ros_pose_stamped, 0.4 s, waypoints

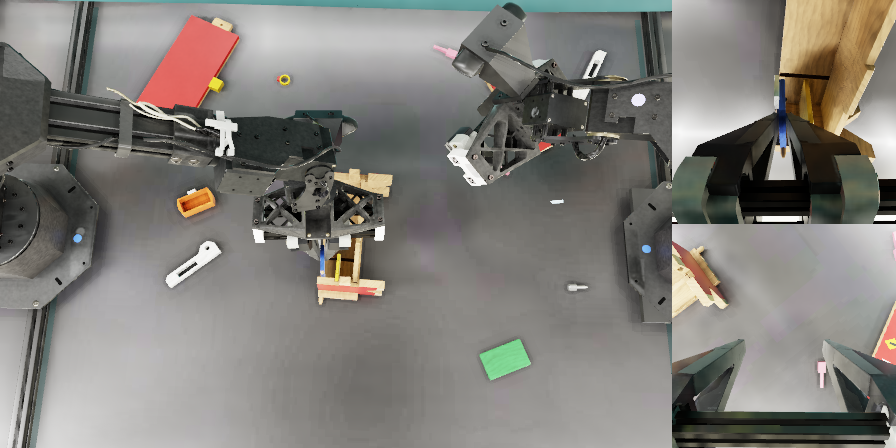R 121 -129 150, 29 41 -87, 78 -63 -3, 60. L -18 47 68, -25 -1 -97, 5 -100 0, 4. Camera -173 14 812, 25 2 -97, 3 -100 -1
right_pose: {position: {x: 0.1214, y: -0.1288, z: 0.1495}, orientation: {x: -0.874, y: -0.411, z: -0.227, w: 0.125}}
right_gripper: {position: 0.0596}
left_pose: {position: {x: -0.0177, y: 0.0467, z: 0.0685}, orientation: {x: 0.991, y: 0.026, z: -0.128, w: 0.003}}
left_gripper: {position: 0.0038}

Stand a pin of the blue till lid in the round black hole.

right_pose: {position: {x: 0.1214, y: -0.1288, z: 0.1497}, orientation: {x: -0.874, y: -0.411, z: -0.228, w: 0.125}}
right_gripper: {position: 0.0602}
left_pose: {position: {x: -0.0191, y: 0.0463, z: 0.0589}, orientation: {x: 0.992, y: 0.027, z: -0.126, w: 0.002}}
left_gripper: {position: 0.0000}
